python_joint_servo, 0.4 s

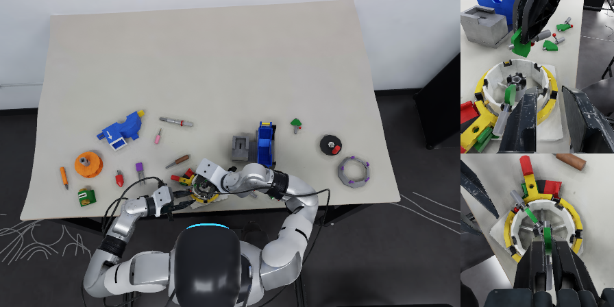R joints -58 -34 46 -19 99 72 -33, 247 27 90, 26 53 -81, 88 -48 -3, 5. L joints 11 55 -11 -20 -34 6 -53, 204 82 71, 26 -90 -34, -96 -29 4, 20. Camera -10 -36 1051, 34 0 -94, -1 -100 -1
right.servo_j([-1.014, -0.588, 0.799, -0.329, 1.727, 1.252, -0.573])
right.gripper.move(0.005)
left.servo_j([0.185, 0.967, -0.188, -0.351, -0.592, 0.103, -0.916])
left.gripper.move(0.020)

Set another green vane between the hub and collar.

right.servo_j([-1.023, -0.528, 0.886, -0.264, 1.686, 1.293, -0.584])
right.gripper.move(0.000)
left.servo_j([0.191, 0.984, -0.174, -0.352, -0.596, 0.105, -0.915])
left.gripper.move(0.021)
